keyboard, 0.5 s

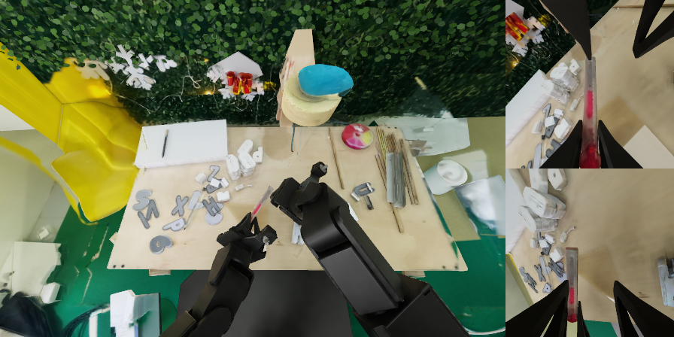R 63 538 201, -38 86 36, 75 51 -43, 46. L -13 563 163, 24 42 88, 71 54 -45, 16. Base. Camera 656, -1 88 48, 100 1 0

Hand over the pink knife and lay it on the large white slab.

R> d62 s15 k3 q25 l13 z17 L> a99 r1 w64 k3 q8 l8 x15
